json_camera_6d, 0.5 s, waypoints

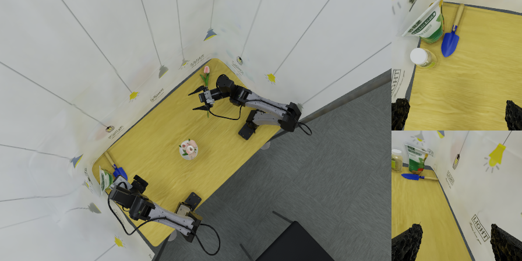R -15 -140 1278, -94 28 19, -31 -93 -18, 71. L -296 258 1188, -36 -11 93, 61 -78 14, 94. Camera 1533, 0 -18 -98
{"right": {"position": [-0.015, -0.140, 1.278], "rotation": [-0.127, 0.223, -0.967, -0.309, -0.935, -0.175], "gripper": 0.071}, "left": {"position": [-0.296, 0.258, 1.188], "rotation": [-0.705, -0.617, -0.349, 0.611, -0.778, 0.142], "gripper": 0.094}}

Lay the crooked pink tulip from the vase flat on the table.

{"right": {"position": [-0.010, -0.073, 1.252], "rotation": [0.347, 0.381, -0.857, -0.423, -0.752, -0.506], "gripper": 0.066}, "left": {"position": [-0.296, 0.258, 1.188], "rotation": [-0.705, -0.617, -0.349, 0.611, -0.778, 0.142], "gripper": 0.094}}
